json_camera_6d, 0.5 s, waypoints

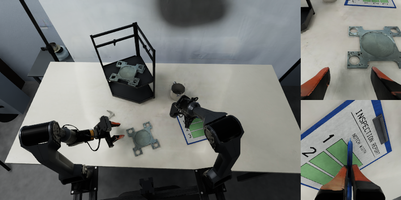R 232 90 951, 39 33 86, 27 -93 24, 8. L -165 164 925, 79 0 62, 38 79 -48, 64. Camera 920, -2 -52 -86
{"right": {"position": [0.232, 0.090, 0.951], "rotation": [-0.882, -0.143, 0.449, 0.271, -0.933, 0.236], "gripper": 0.008}, "left": {"position": [-0.165, 0.164, 0.925], "rotation": [0.487, -0.616, -0.619, 0.382, 0.788, -0.483], "gripper": 0.064}}

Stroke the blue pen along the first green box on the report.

{"right": {"position": [0.226, 0.077, 0.937], "rotation": [-0.683, 0.588, 0.434, -0.445, -0.805, 0.391], "gripper": 0.000}, "left": {"position": [-0.165, 0.164, 0.925], "rotation": [0.487, -0.615, -0.620, 0.382, 0.788, -0.482], "gripper": 0.065}}
